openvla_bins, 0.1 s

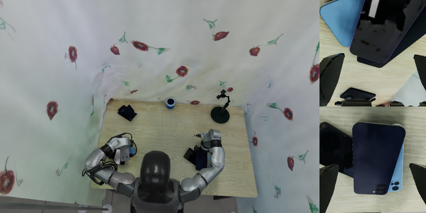R 262 275 1156, -2 56 82, 100 6 -2, 82. L -223 242 1148, -24 33 91, -96 7 -28, 82. Camera 1206, 1 -48 -87

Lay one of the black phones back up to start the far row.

128 128 129 125 129 131 255 128 128 129 132 133 141 255
